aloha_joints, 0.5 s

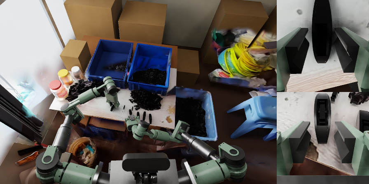R joints 150 -108 -135 -89 -1 108 58, 438 58 21, 70 12 -70, 18 -98 0, 30. L joints 17 78 -35 -72 -68 103 -37, 542 203 24, 0 0 -100, -47 -88 0, 30. Camera -117 36 1188, 56 -3 -83, -2 -100 1
[0.291, 1.360, -0.608, -1.263, -1.184, 1.795, -0.643, 0.40, 2.622, -1.886, -2.358, -1.555, -0.016, 1.877, 1.005, 0.39]

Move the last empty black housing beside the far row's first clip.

[0.297, 1.360, -0.604, -1.262, -1.180, 1.788, -0.633, 0.30, 2.622, -1.886, -2.358, -1.555, -0.016, 1.877, 1.005, 0.42]
